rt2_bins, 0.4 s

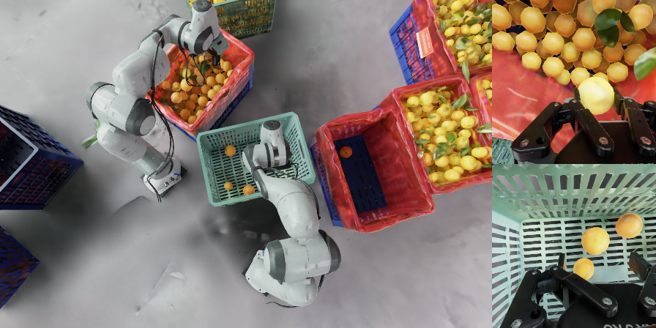R 341 -56 158, -26 -28 -92, -79 61 4, 87. L 565 472 280, 3 -5 -100, 77 64 -1, 46. Camera 127 -99 1350, 13 12 -98, 66 -75 0

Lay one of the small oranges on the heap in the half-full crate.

0 115 133 93 125 129 126 0 143 138 97 127 127 127 236
